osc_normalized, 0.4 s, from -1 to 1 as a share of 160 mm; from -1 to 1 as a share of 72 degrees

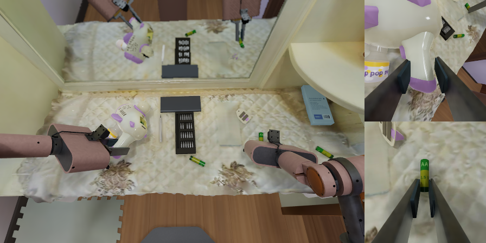R 495 -292 16, 49 -9 -87, -18 -98 0, 13. L 481 129 78, 23 -57 -79, -69 -67 28, 33. Camera 310 -45 591, 43 0 -90, -2 -100 -1

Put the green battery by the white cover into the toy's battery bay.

[0.017, 0.085, 0.334, -0.038, -0.006, 0.109, 1.00, 0.000, 0.000, 0.000, 0.000, 0.000, 0.000, 0.43]
